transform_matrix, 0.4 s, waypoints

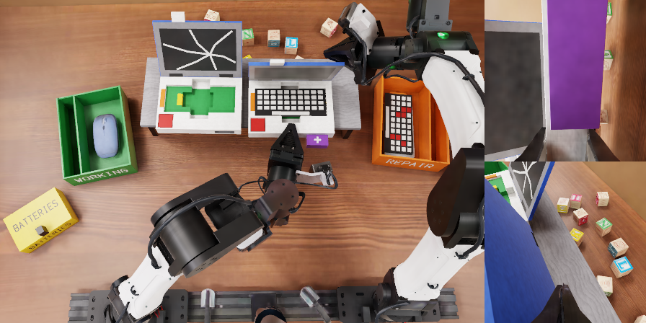R 465 -140 213, 36 77 -53, 90 -44 -3, 0. L 347 -68 103, 97 -25 -7, -6 1 -100, 25. Camera 24 27 902, 31 1 -95, -2 -100 -2
right matrix: 0.256 0.899 0.355 0.465 0.464 -0.437 0.771 -0.140 0.848 -0.032 -0.529 0.213; gripper: 0.000
left matrix: -0.248 -0.064 0.967 0.347 -0.969 0.015 -0.247 -0.068 0.002 -0.998 -0.066 0.103; gripper: 0.025

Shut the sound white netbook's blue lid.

right matrix: 0.247 0.911 0.331 0.409 0.516 -0.412 0.751 -0.135 0.820 -0.014 -0.572 0.202
left matrix: -0.247 -0.065 0.967 0.347 -0.969 0.015 -0.246 -0.068 0.001 -0.998 -0.067 0.103; gripper: 0.000
